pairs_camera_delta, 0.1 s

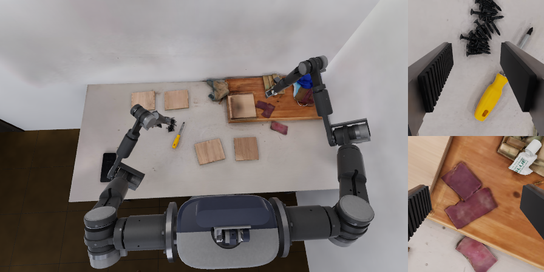R 381 -236 1257, -9 13 99, 88 -45 14, 73. L -225 -65 1286, 19 13 97, 95 -27 -15, 43. Camera 1284, -1 -33 -94

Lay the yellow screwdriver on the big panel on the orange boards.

R: position x=+0 y=+0 z=+0 grip=+1 | L: position x=+33 y=+21 z=-16 rotation rx=-3.6 ry=-0.3 rz=+16.7 grip=+2
